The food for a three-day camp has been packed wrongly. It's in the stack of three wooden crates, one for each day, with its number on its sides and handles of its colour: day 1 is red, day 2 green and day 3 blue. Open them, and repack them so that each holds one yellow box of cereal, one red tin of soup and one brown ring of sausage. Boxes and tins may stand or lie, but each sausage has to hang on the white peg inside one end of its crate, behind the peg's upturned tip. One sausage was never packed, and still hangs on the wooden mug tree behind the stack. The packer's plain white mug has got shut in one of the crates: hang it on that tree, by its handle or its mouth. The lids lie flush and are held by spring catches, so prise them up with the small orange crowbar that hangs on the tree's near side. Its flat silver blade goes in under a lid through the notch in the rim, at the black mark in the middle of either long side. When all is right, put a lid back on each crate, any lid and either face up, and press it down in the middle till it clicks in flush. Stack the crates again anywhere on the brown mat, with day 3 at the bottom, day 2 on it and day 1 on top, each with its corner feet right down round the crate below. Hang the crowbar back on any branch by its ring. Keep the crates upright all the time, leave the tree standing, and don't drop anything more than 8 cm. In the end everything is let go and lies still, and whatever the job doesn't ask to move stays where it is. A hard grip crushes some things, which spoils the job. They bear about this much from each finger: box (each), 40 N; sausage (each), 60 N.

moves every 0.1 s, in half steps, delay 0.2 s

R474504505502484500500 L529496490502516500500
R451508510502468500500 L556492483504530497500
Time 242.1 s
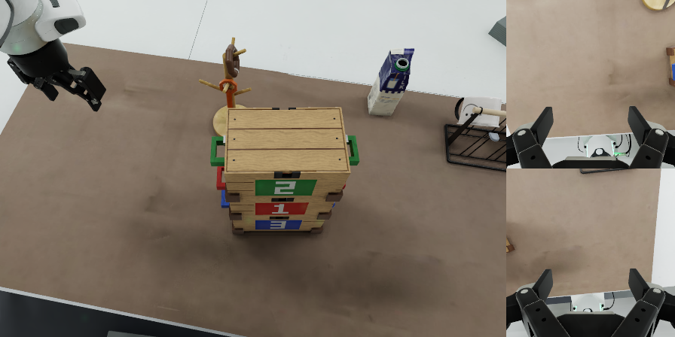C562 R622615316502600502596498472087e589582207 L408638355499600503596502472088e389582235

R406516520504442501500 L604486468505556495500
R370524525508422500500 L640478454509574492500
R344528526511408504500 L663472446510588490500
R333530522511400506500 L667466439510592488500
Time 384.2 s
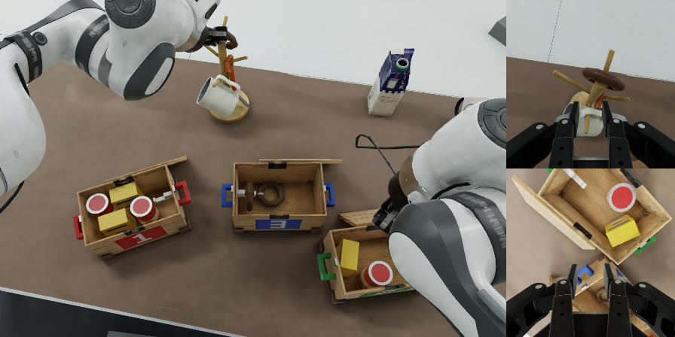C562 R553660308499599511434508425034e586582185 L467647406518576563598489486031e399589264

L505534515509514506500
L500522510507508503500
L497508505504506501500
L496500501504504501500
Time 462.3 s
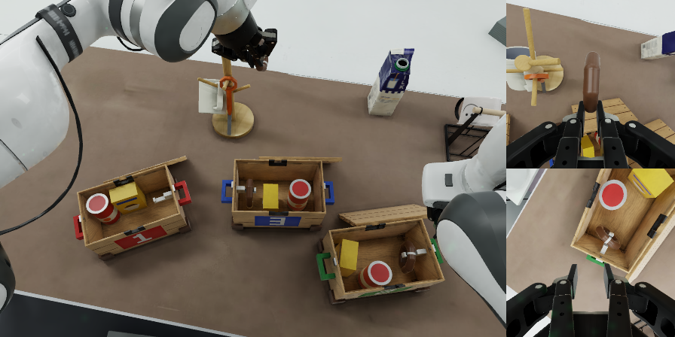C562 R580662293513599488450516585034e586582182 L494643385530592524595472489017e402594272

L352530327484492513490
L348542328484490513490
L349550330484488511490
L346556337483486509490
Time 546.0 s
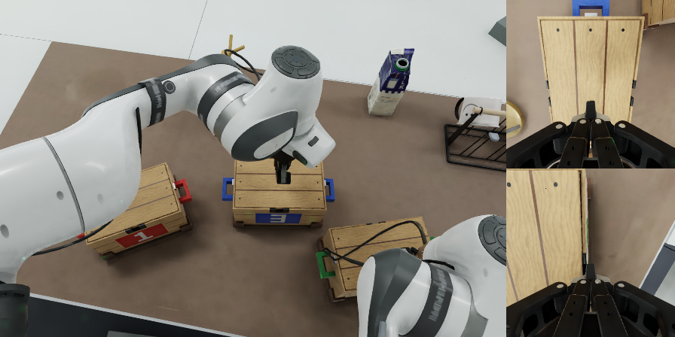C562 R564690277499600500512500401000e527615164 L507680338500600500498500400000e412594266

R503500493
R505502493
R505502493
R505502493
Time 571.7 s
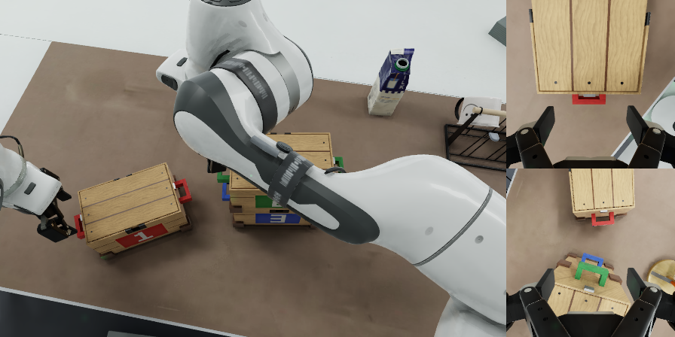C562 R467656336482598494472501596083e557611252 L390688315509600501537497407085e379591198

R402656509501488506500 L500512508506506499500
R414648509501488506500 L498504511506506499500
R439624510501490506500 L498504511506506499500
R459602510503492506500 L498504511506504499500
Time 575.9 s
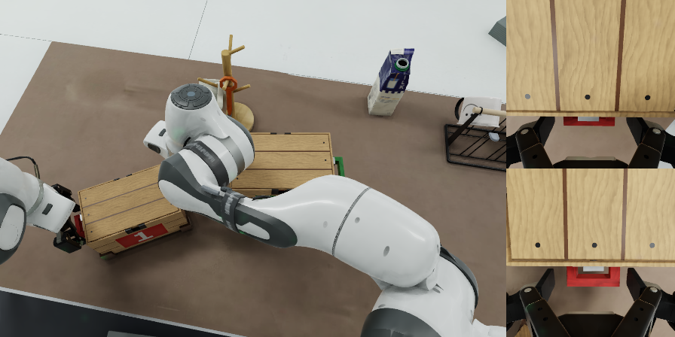C562 R448705338480598491465502594083e548629260 L390704315510599505536501407085e378589204

R498508502 L498506502
R498506502 L498504502
hold
hold
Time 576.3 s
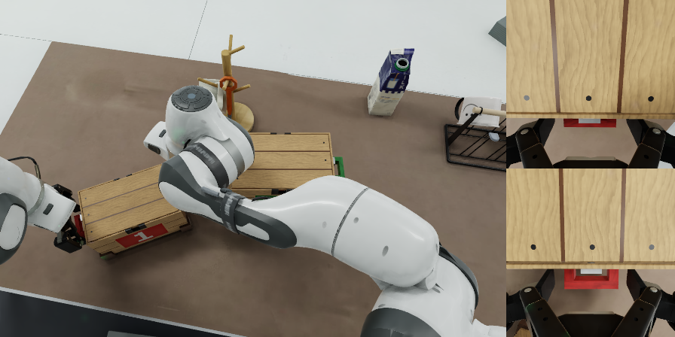C562 R448706338480598492465501594083e548629260 L390705315510599504536500407085e378588205

hold
L500496502
L500496502
L500496502
L500496502
L500496502
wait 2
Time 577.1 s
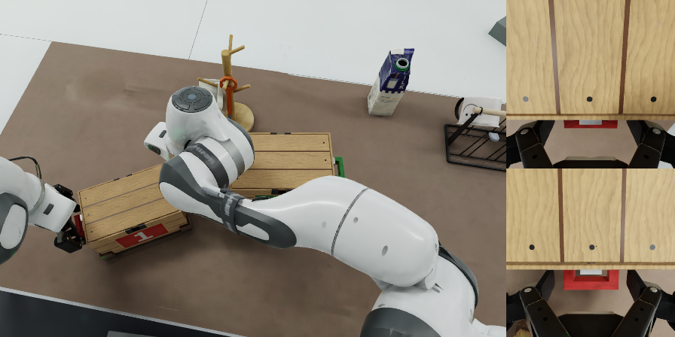C562 R448706338479598492465501594083e548629260 L389705315510599504535500406085e378588205

hold
hold
R500498502500500500460 L502500498498500500460
R500498502500500500460 L502500498498500500460
R500498502500500500460 L502500498498500500460
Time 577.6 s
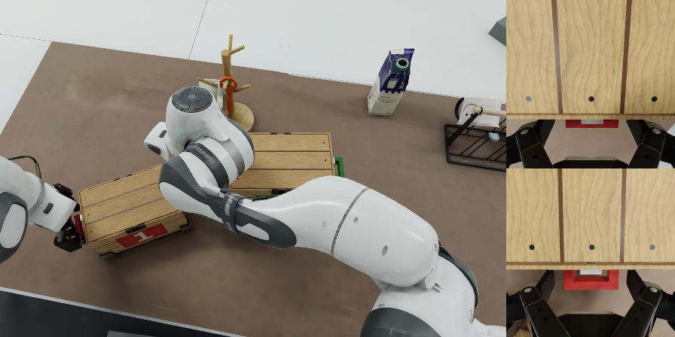C562 R448706338479598492465501594082e548629260 L389705316510599504535501406085e378588205

R500500500500500500460 L502500498498500500460
R500500500500500500460 L500500498500500500460
R500500500500500500460 L500500498500500500460
R500500500500500500460 L500500498500500500460
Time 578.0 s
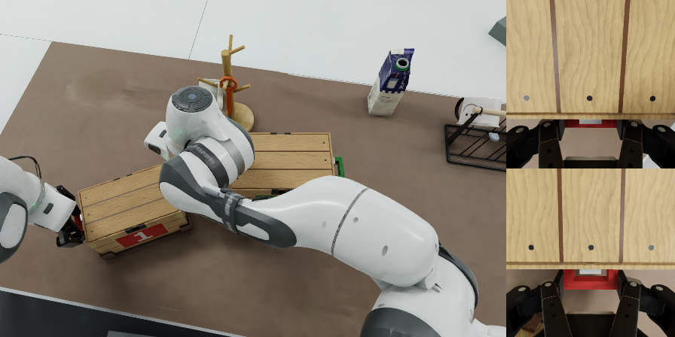C562 R448706338479597492465501594057e548629260 L389705315510599504535500406058e378588205

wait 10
R500480500 L500478500
R500458500 L500458500
R515422501 L515422503
R527388503500502500490 L528388507500502500490
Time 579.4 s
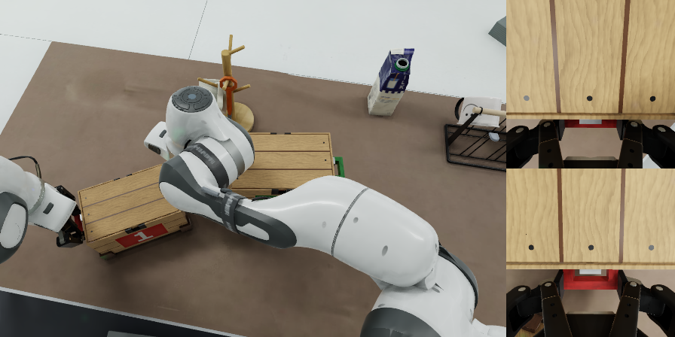C562 R448706338479597492465501594057e548629260 L389705315510599504535500406058e379588205

R545360503502504502490 L543362510502504500490
R557344501 L555348512504504499490
R567338499502506502490 L565344510504506497490
R573340496502506500490 L569348507504506497490
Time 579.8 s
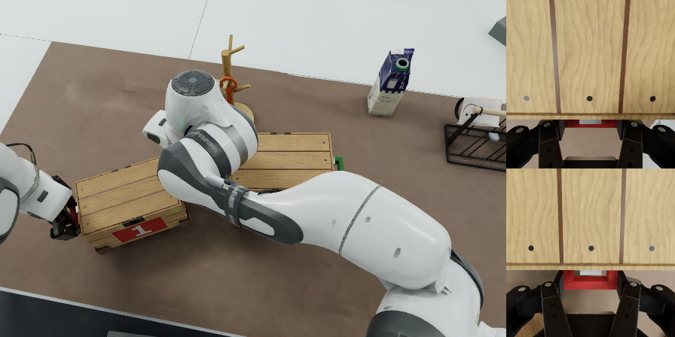C562 R450694339480597491466501594057e549626259 L392693317509600502534499406058e379589202

R572346494500506500490 L571352507502506498490
R572350494500506502490 L569354507502506498490
R570352494500506502490 L567354507502506498490
R569352497500506502490 L565354510502506500490
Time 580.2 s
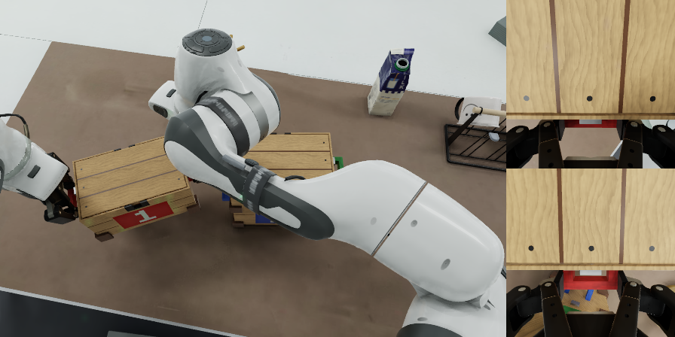C562 R460673339480598493469501595057e554617256 L400672319509600503532500405058e379591199

R571352498498508502490 L568356513500508500490
R575356500498510502490 L571356519500510500490
R592374502499512504490 L587374528500512500490
R611390503499516504490 L603388535500516500490
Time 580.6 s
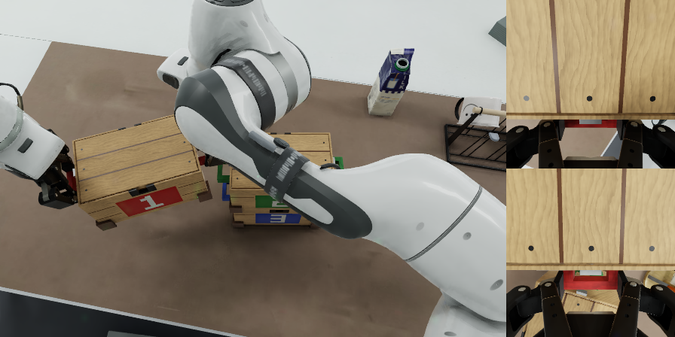C562 R469653338481598494471500596057e557611253 L409652319510599503529500404058e379590200

R633422501499520504490 L625422543498520500490
R648446496498524502490 L639448544498522500490
R659472487500528500490 L649472544496524501490
R660488483502528500490 L651486544496524501490
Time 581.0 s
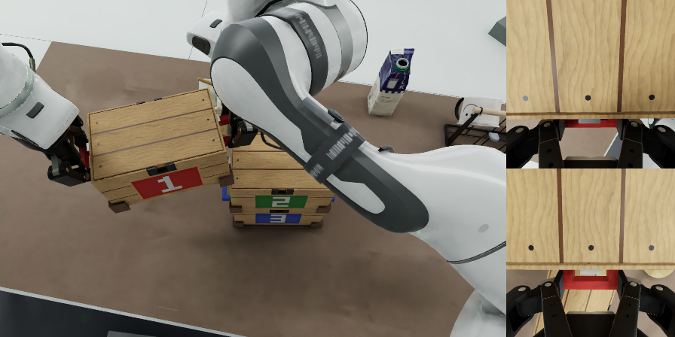C562 R483638340479598494476501597057e563606250 L423638324510599504523502403058e380587208

R660498483504528499490 L653492543498524500490
R658502485504528499490 L653496543498522498490
R659504487506526501490 L655498543500520498490
R657506490506524501490 L657498543500518498490
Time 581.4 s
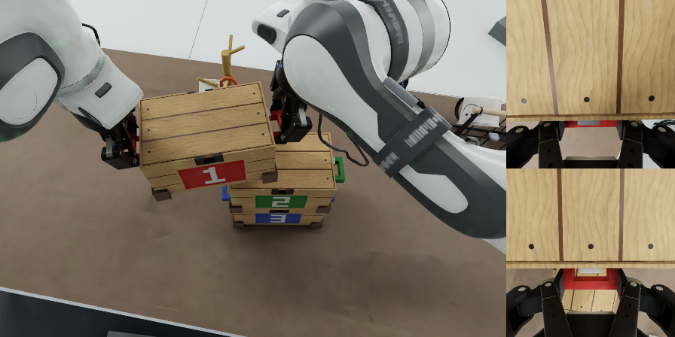C562 R502636339478597494484503599057e574596242 L441637329509600502513500401058e384584220

R649514493506522501490 L650504540500516498490
R642518495506520501490 L644510539502514498490
R603532496509516502490 L604522533502510500490
R567542497509512502490 L568532525502506502490
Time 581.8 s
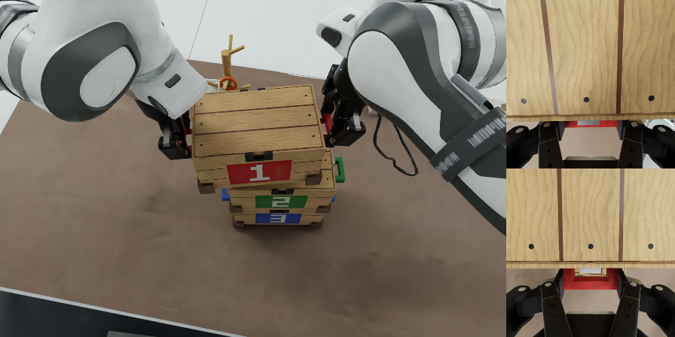C562 R527638338479598495495504600057e580589230 L464639334511599499503499400058e390583235

R532536496511508502490 L534526516
R513524495511506502490 L514516511505500503490
R505508495511506502490 L508504509507498503490
R505496495511506504490 L507498507509498502490
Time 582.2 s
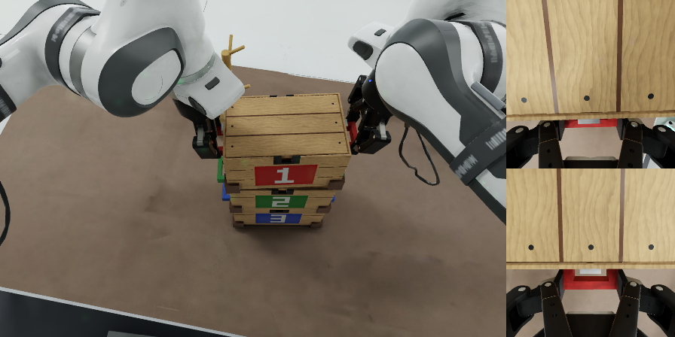C562 R537645338479598495499505600057e582587226 L474646337511599496498497400058e394583243

R505492493509504504490 L507496507508498500490
R505492495509504504490 L507496507508498500490
R505490495507504505490 L507498507508498500490
R505490495507504505490 L507498505508498500490
